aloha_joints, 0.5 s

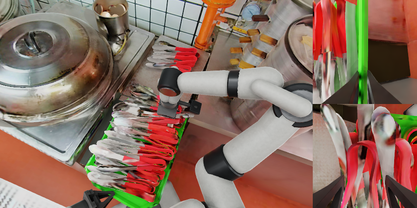R joints 15 143 59 -138 -52 -67 -7, 408 -217 105, 18 -23 -96, -73 62 -28, 56. L joints 54 40 38 -144 6 -73 -78, 224 101 -9, 8 -89 -44, -30 40 -87, 10. Torso joints 538. Base. Camera 125 27 764, 42 -27 -87, -44 -90 7
[0.941, 0.706, 0.658, -2.518, 0.102, -1.276, -1.364, 0.11, 0.259, 2.493, 1.031, -2.405, -0.911, -1.164, -0.128, 0.62, 0.538, 0.000, 0.000, 0.000]

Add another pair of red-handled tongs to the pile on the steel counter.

[0.941, 0.706, 0.658, -2.518, 0.102, -1.276, -1.364, 0.00, 0.260, 2.490, 1.034, -2.398, -0.920, -1.168, -0.129, 0.00, 0.538, 0.000, 0.000, 0.000]
